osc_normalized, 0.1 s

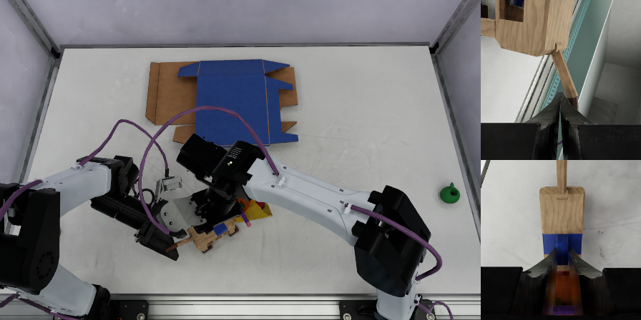R 189 60 104, -24 39 -89, 84 54 1, 12. L 125 146 85, -34 -84 -42, -26 -35 90, 0. Camera -25 -3 869, 42 1 -91, 0 -100 -1

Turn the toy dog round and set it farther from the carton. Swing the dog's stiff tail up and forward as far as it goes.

[0.000, 0.000, 0.000, 0.000, 0.000, 0.000, 1.00, 0.011, -0.017, 0.042, 0.000, 0.000, 0.000, 1.00]
